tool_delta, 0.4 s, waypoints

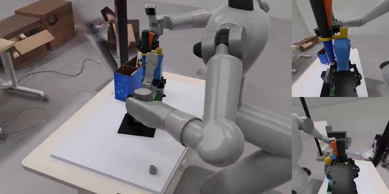R 0 540 1204, -20 0 -98, -98 1 20, 29. L 40 658 1166, 20 18 96, 98 0 -20, 47. Camera 935, 0 54 84, 100 0 0

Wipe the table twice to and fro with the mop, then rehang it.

R484510503501500499471 L483490504501500500456
